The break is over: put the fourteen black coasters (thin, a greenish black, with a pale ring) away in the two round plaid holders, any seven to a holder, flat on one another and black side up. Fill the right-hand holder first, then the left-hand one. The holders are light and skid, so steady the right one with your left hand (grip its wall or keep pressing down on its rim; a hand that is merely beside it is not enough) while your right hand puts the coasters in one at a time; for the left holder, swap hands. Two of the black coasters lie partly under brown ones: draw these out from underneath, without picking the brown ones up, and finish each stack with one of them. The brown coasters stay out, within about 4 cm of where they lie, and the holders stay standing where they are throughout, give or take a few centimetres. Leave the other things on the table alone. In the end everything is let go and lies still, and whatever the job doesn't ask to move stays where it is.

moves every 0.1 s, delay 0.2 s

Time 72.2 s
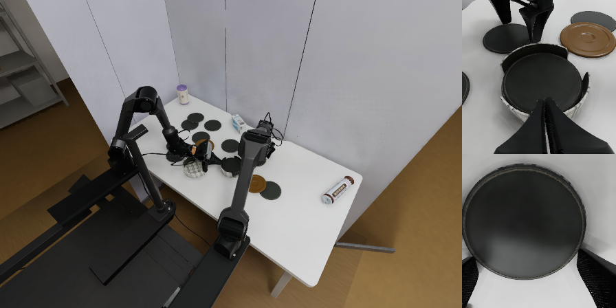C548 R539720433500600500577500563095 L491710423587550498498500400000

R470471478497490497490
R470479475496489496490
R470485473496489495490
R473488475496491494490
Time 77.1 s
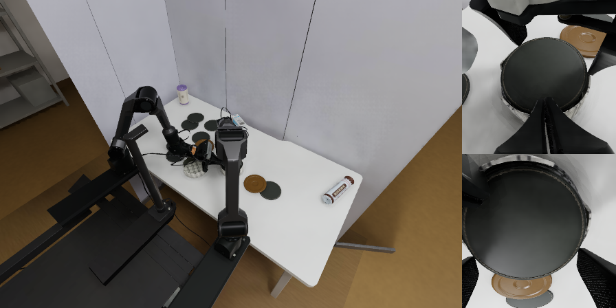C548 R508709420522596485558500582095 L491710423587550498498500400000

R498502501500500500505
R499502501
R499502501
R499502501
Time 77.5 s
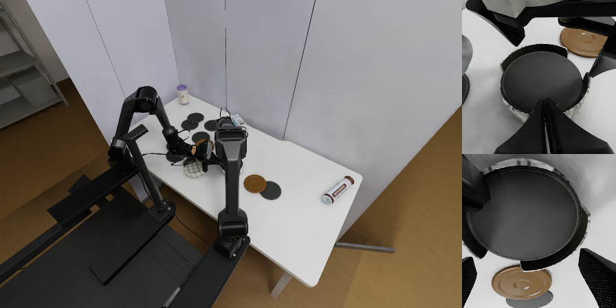C548 R508709420522596485558500582098 L491710423587550498498500400000

R499502501
R504497497501500502500
R508492494502500503500
R518487487504500506500
R526484483506500508500
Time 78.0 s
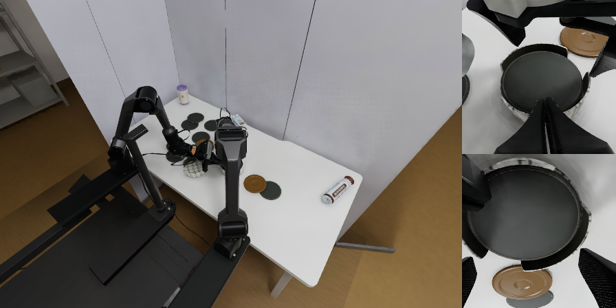C548 R508709419522596484557500582098 L491710423587550498498500400000

R523487486506500508500
R525494485506499507500
R528499482506499506500
R529501480506499506500
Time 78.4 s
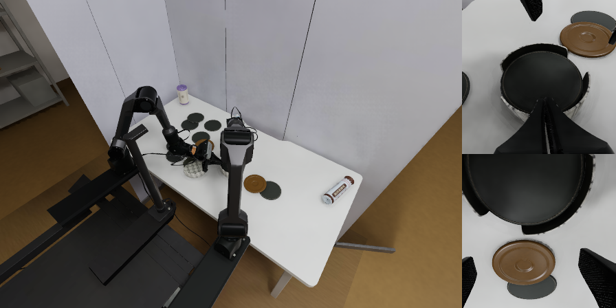C548 R516704413515598487558501581098 L491710423587550498498500400000

R532502480506499506500
R532503480506499506500
R531503481506499505500
R532504480506499504500
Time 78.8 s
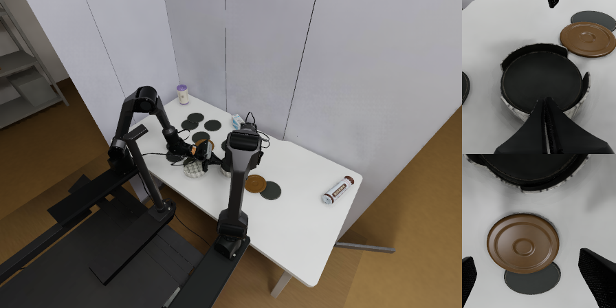C548 R526705405509599491558502581098 L491710423587550498498500400000

R533504479505499504500
R532505480505499503500
R532506480504499503500
R530506481504499502500
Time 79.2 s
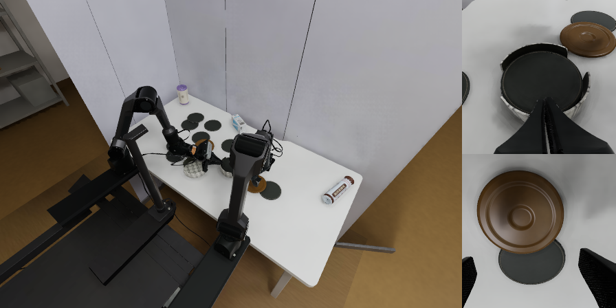C548 R537706397504600494558502581098 L491710423587550498498500400000

R528506483504499501500
R522505487504499501500
R518504490503499500500
R515503493503499500500
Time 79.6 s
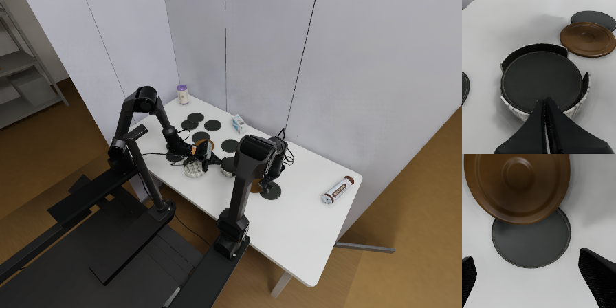C548 R547708390501600496558502582098 L491710423587550498498500400000

R512503494
R510503494
R509504495
R508504496
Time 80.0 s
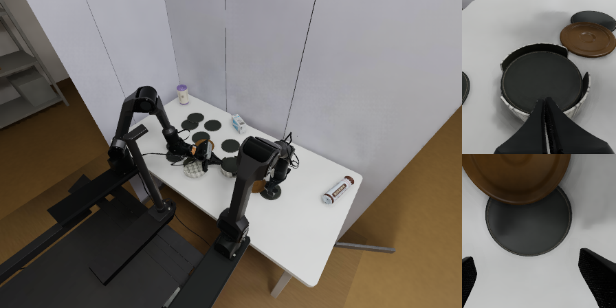C548 R551709387501600498557501582098 L491710423587550498498500400000

R508504496
R507504496502500501500
R506504497
R504504498
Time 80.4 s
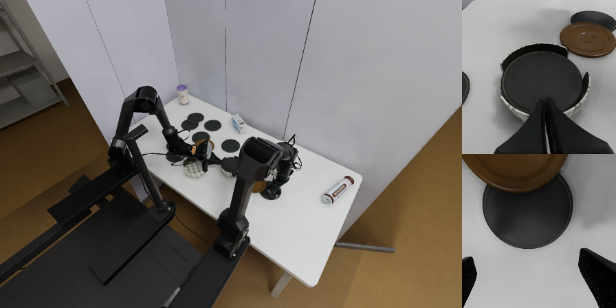C548 R554709385501600499557501582098 L491710423587550498498500400000

R502504500
R501504501
R501503501
R501503501
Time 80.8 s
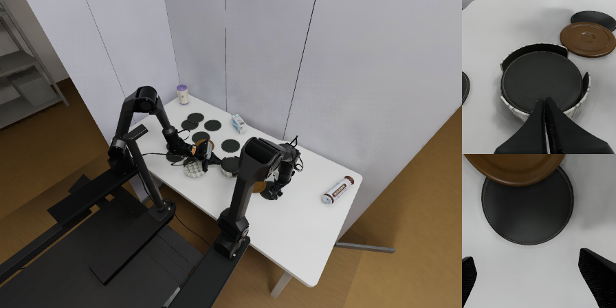C548 R555709384501600499557500582098 L491710423587550498498500400000

R501503501
R501503501
R501503501
R501503501
R501502500
R500502500
hold
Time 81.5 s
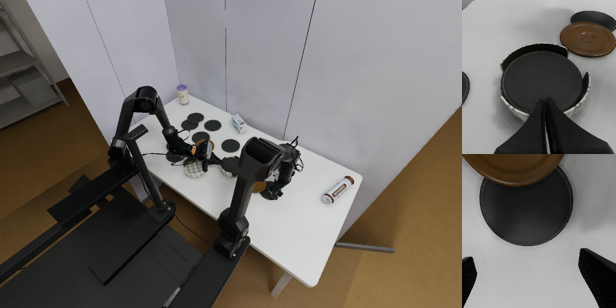C548 R555710384500600500557500582098 L491710423587550498498500400000

hold
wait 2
R500508500
R500516500
R500521501
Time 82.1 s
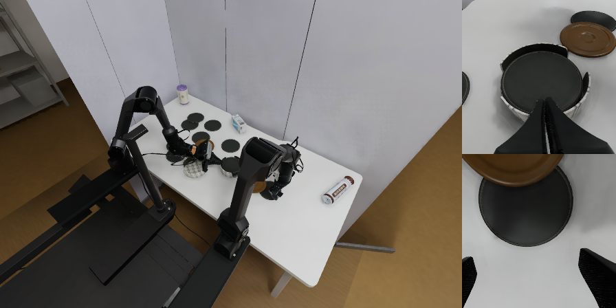C548 R555711384500600500557500582098 L491710423587550498498500400000

R500523501
R500518502
R498514503
R495507505
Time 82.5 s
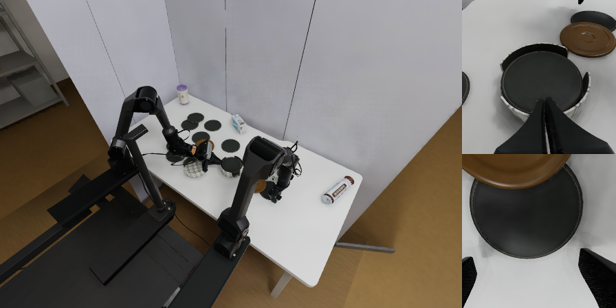C548 R555717384500600500557500582098 L491710423587550498498500400000

R492504507
R490502508
R489501509
R492502506
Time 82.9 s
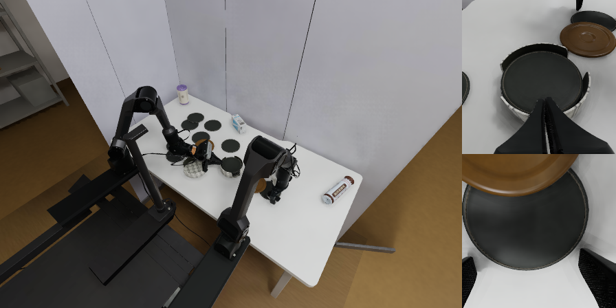C548 R554720385500600500557500582098 L491710423587550498498500400000

R495503503
R498503501500501500481
R498502501500501500481
R499502501500501500484
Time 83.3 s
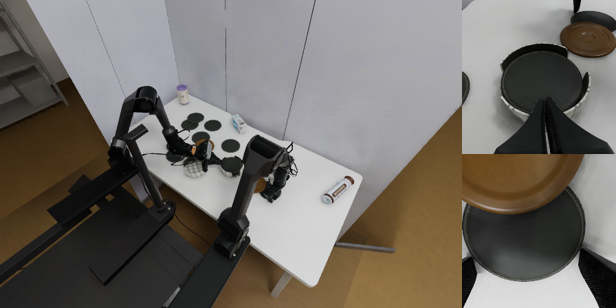C548 R552721387500600501557500582098 L491710423587550498498500400000

R499502501500501500484
R499502501500501500484
R499499501499501498490
R499497500497501496490
R499492500495501491490
R500487499493500487490
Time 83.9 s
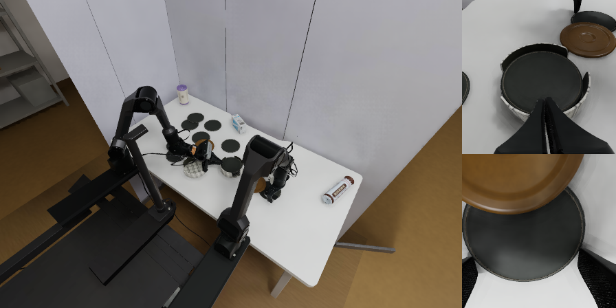C548 R552721387501600500558500582097 L491710423587550498498500400000

R503486498493500487490
R507486496494500488490
R513488492496500492490
R518491489497500495490
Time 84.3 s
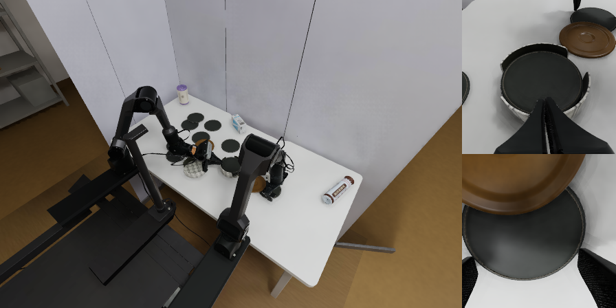C548 R552719388513599494557498582096 L491710423587550498498500400000

R521492487498500497490
R523493486
R521485488
R519477492
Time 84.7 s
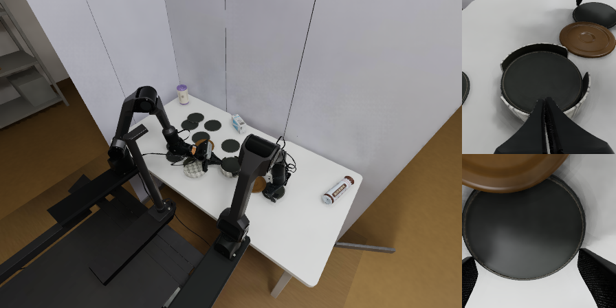C548 R556718385517598492558497581096 L491710423587550498498500400000

R503471503
R487469513
R473475520
R467481525500501501490
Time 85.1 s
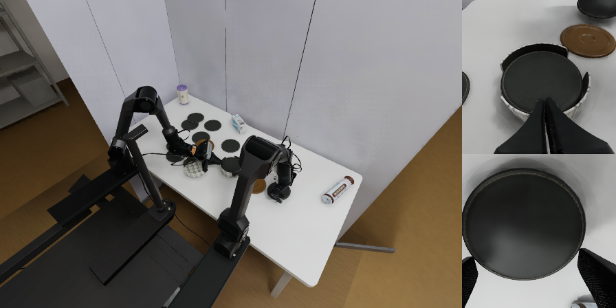C548 R560713383518598491557497582096 L491710423587550498498500400000

R466485525
R466485525
R466486524
R466487524500502500490
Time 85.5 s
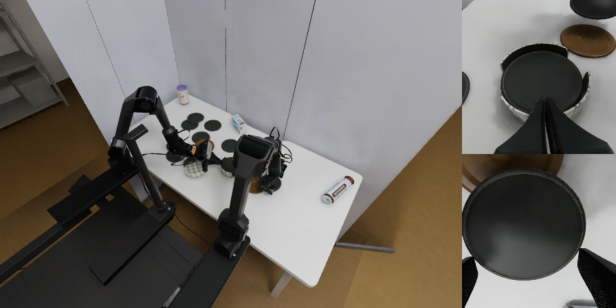C548 R549708391517598491556498583096 L491710423587550498498500400000

R466489524500502501490
R465491524
R465492524500502502490
R465494524
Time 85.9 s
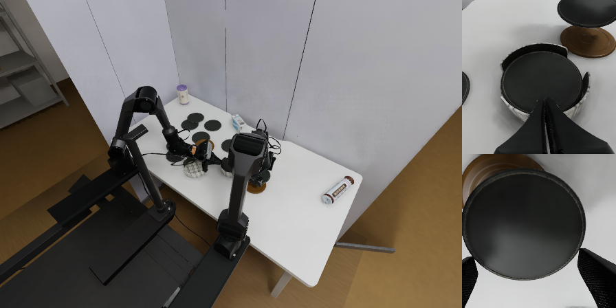C548 R538706399517598492556497583096 L491710423587550498498500400000

R467495522500501502490
R471496519
R476496515500501502490
R481496512
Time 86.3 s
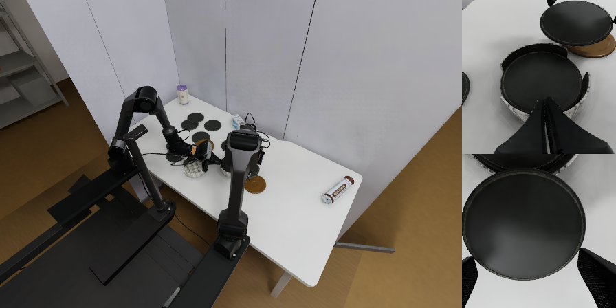C548 R526705407515599492556498583096 L491710423587550498498500400000

R484497510
R487497509500502501490
R489496507
R491496506
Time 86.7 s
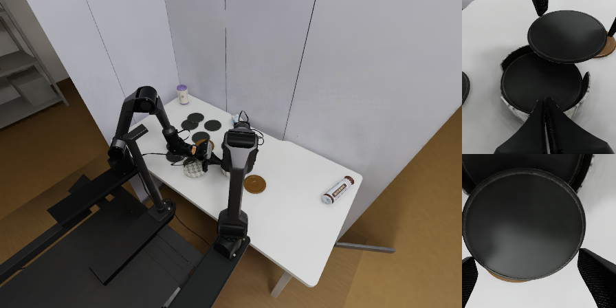C548 R520706411513599493556499583096 L491710423587550498498500400000

R492496505
R492496505500501501490
R492496505
R493496505
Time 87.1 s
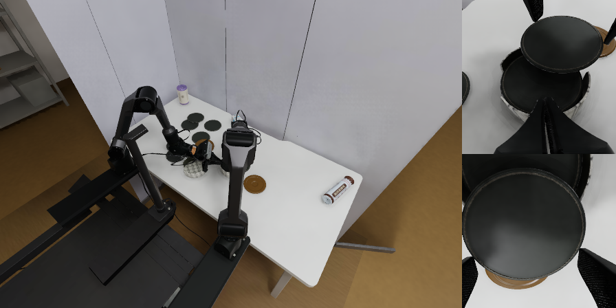C548 R517706413512599493557499582096 L491710423587550498498500400000

R496495503
R498495501
R499495500
R499495500
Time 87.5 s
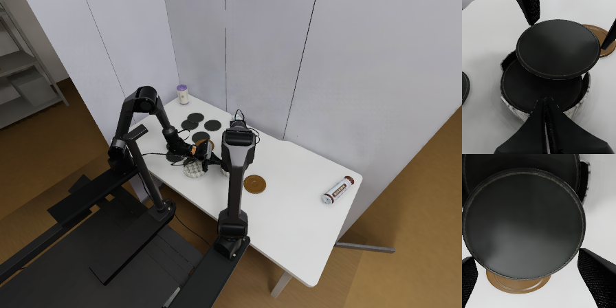C548 R515706415511599493557499582096 L491710423587550498498500400000

R499495500
R499495500
R499496501
R500496501
R500497501
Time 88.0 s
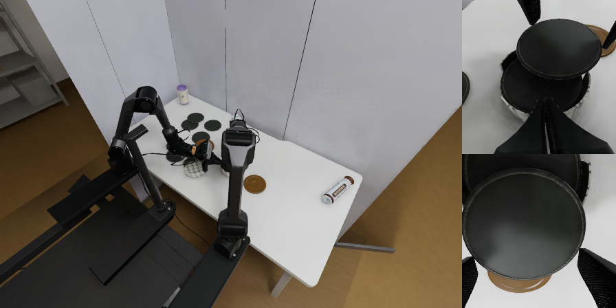C548 R515706414511599492558500582096 L491710423587550498498500400000

hold
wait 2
R498501502499500498490
R496504503498500496490
R493508505496500494490
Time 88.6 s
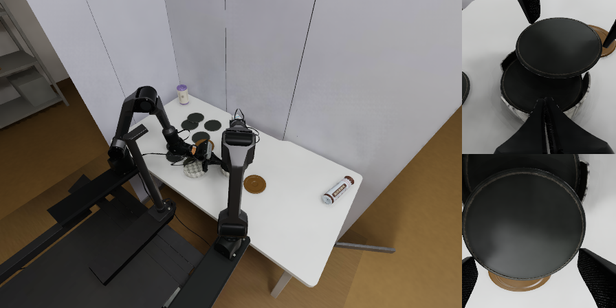C548 R515706415511599492558500581096 L491710423587550498498500400000

R493512506494499492490
R493511506495499493490
R493509507497499495490
R494506506
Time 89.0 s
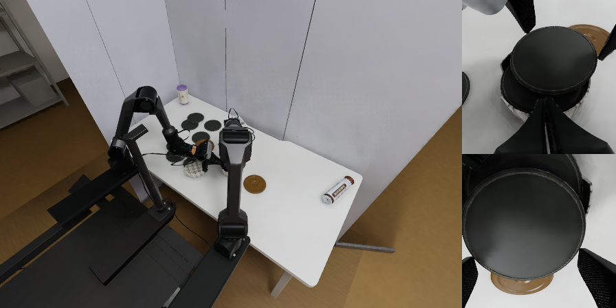C548 R511708417516598488558500581096 L491710423587550498498500400000

R495504506
R495502505
R496502505
R497502504
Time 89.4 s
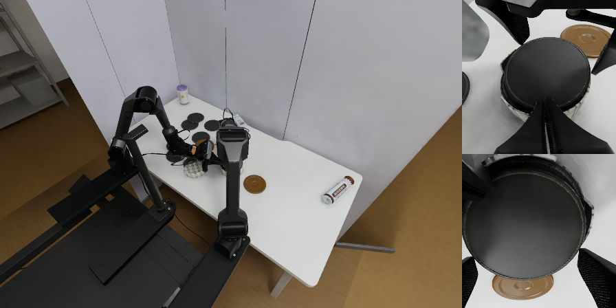C548 R508709419518597487558500581096 L491710423587550498498500400000

R498502503
R499502502
R499502502
R499502502501499500514
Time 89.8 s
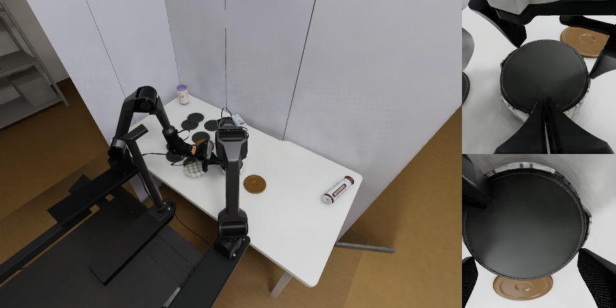C548 R507709420519597486558500581096 L491710423587550498498500400000

R499502502
R499503502
R500503502
R500503502
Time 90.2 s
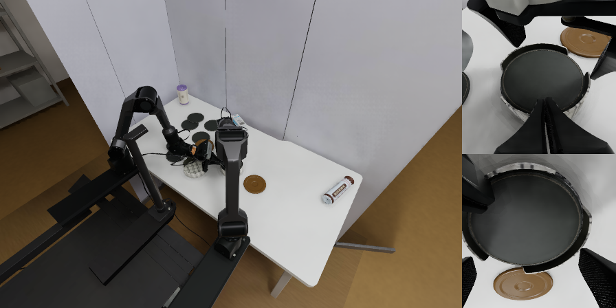C548 R507709420519597486558500581099 L491710423587550498498500400000

R500503502
R505498499502500501500 L500497501
R508494496503500503500 L500494500
R509492495503499503500 L500493500
R510492496503499503500 L501493500
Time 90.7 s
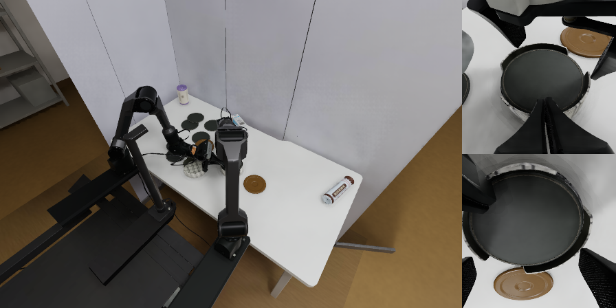C548 R507709419519597486558500581099 L491710423586550498498500400000

R509493497503499503500 L502493500
R508494497503499503500 L502494500
R507495497503499503500 L503494500
R507495497503498502500 L503494500
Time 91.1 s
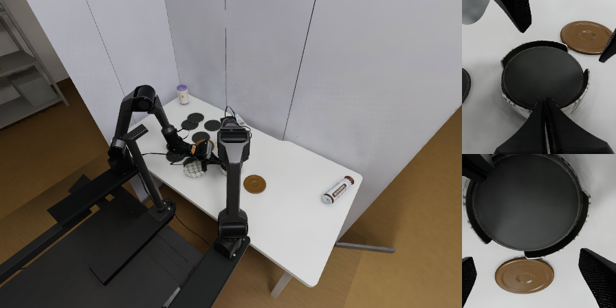C548 R509706417516598487559501581099 L490710423585552498498500400000

R507495497503498502500 L503494500
R506497498503499502500 L503494500
R504499500 L503494500
R503500501 L503494500
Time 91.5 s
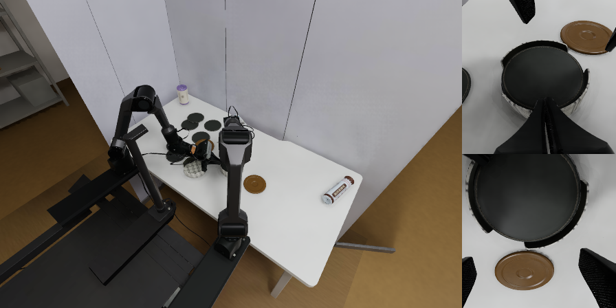C548 R511704416514598489558501581099 L490710423585552498498500400000

R502501501 L503495500
R502501501 L503495500
R502501501 L503495500
R502501500 L503495500
R502501501 L503495500
R502500501 L503495500
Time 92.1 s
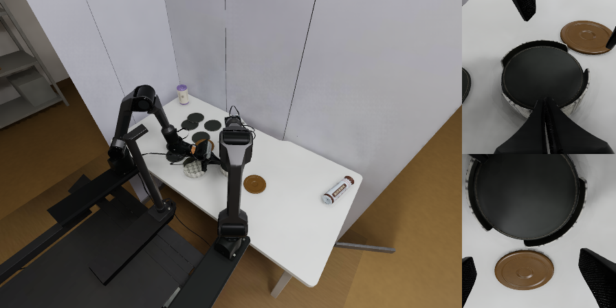C548 R511704416513599490559501581099 L490710423585552498498500400000

R502500501 L503495500
R502500501 L503495500
R502500501 L502495500
L502495500
L503495500
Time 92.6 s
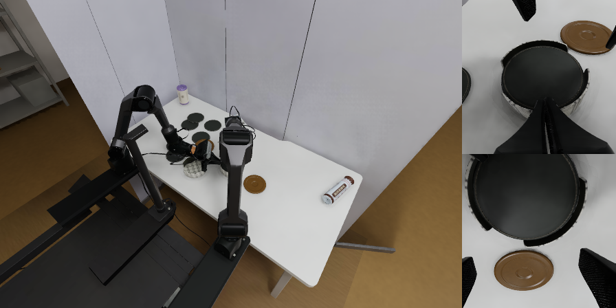C548 R512704416513599490558500581099 L490710423585552498498500400000

L503496500
L503496500
L503495500
L503495500
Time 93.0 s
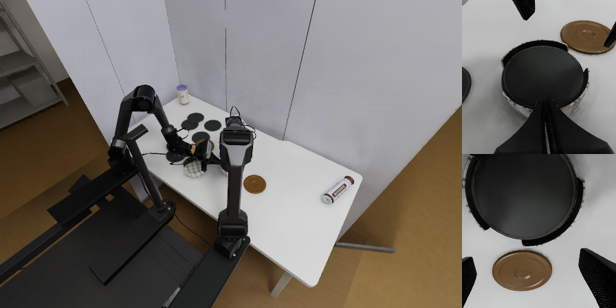C548 R512704416513599491558500582099 L489710423585552498498500400000

L498488500500500498540
L492481501500500498540
R497500499502499499460 L483474505504501500540
R494500499505498499460 L478469510509502501540
R495500500504499499460 L486476507508502500540
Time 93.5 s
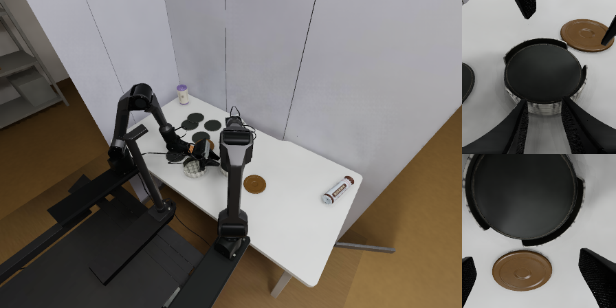C548 R512704416513599492558500582092 L486708424584554498498500400038

R489499501510498499460 L486483511513504503538
R483498501515497498460 L483486516517505505522
R478498502521496499466 L477485521521507507508
R475497503524495501482 L475486523522507508500
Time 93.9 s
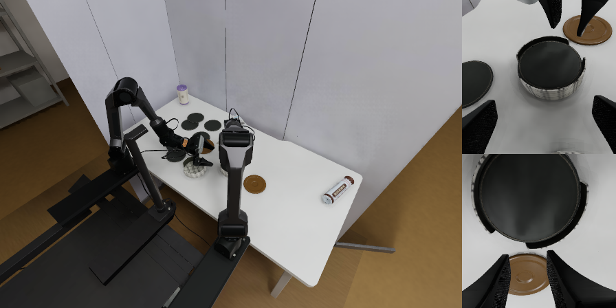C548 R510704415512599499557494582026 L479702427582558502495509401095

R474497504524496504500 L474486525522507509500
R472496504524496506500 L473486525522508509500
R471496504523496509500 L472488525521508510500
R470497504523496511500 L472489526521508511500
